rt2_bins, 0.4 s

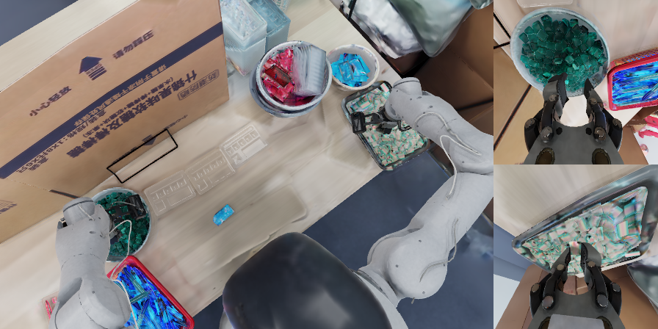R 289 -629 64, 2 0 -100, 84 -54 2, 17. L 508 272 123, 0 0 -100, -99 17 0, 29. Camera 191 10 1306, 20 -15 -97, -59 -80 0

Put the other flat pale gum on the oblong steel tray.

0 128 122 123 128 128 128 245 128 128 128 128 128 128 194
